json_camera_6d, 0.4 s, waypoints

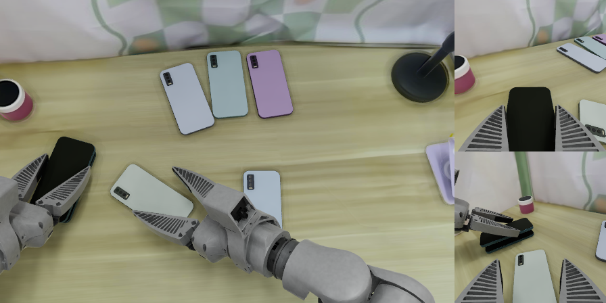R -114 72 716, -77 -29 57, 58 -69 44, 91. L -290 29 750, 21 -53 82, 96 27 -7, 71. Camera 773, 3 -32 -95
{"right": {"position": [-0.114, 0.072, 0.716], "rotation": [-0.262, -0.667, -0.698, 0.580, -0.686, 0.438], "gripper": 0.091}, "left": {"position": [-0.290, 0.029, 0.750], "rotation": [0.181, -0.804, -0.566, 0.960, 0.268, -0.074], "gripper": 0.071}}

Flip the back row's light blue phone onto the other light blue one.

{"right": {"position": [-0.120, 0.079, 0.729], "rotation": [-0.392, -0.586, -0.709, 0.559, -0.764, 0.322], "gripper": 0.092}, "left": {"position": [-0.295, 0.031, 0.762], "rotation": [0.184, -0.801, -0.570, 0.962, 0.266, -0.063], "gripper": 0.053}}
